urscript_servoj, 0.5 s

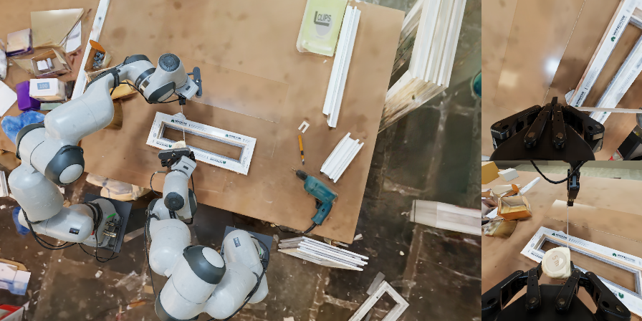R joints 123 17 -59 -155 41 197 6, 366 29 151, 57 25 -78, 34 -94 -6, 62. L joints -4 34 -25 -94 18 122 34, 612 74 146, -2 4 -100, -94 -33 0, 2. Camera 254 -266 1436, 10 2 -99, 22 -97 1
servoj([2.1474, 0.3014, -1.0376, -2.7093, 0.7216, 3.4419, 0.1070]) # right
rq_move(78) # right
servoj([-0.0668, 0.5945, -0.4330, -1.6473, 0.3203, 2.1326, 0.6003]) # left
rq_move(249) # left

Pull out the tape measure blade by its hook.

servoj([2.3179, 0.6214, -1.0142, -2.6158, 0.9821, 3.2891, 0.3298]) # right
rq_move(191) # right
servoj([-0.1036, 0.6039, -0.4560, -1.7513, 0.3791, 2.2328, 0.6662]) # left
rq_move(255) # left
